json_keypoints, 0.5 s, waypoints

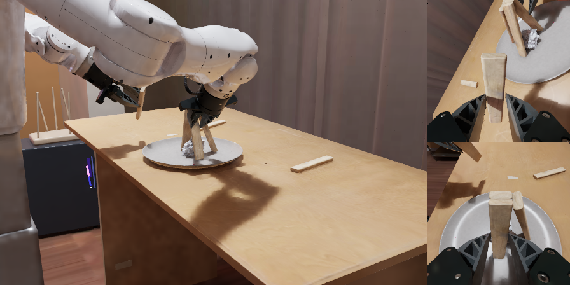R 442 -53 91, 0 69 -73, 100 0 1, 24. L 360 136 130, 77 -15 -63, -61 -49 -63, 24. Camera -84 -1067 370, 47 84 -27, 87 -49 -1
{"right": {"points": [441.4, -135.0, 177.9, 419.8, -52.8, 90.4, 463.4, -52.6, 90.7]}, "left": {"points": [267.8, 153.7, 205.2, 346.3, 125.0, 116.3, 372.9, 146.4, 143.8]}}

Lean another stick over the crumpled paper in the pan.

{"right": {"points": [441.4, -135.1, 177.7, 431.5, -52.9, 90.3, 451.5, -52.8, 90.4]}, "left": {"points": [269.1, 41.2, 195.7, 358.7, 20.8, 117.8, 365.6, 38.7, 123.7]}}
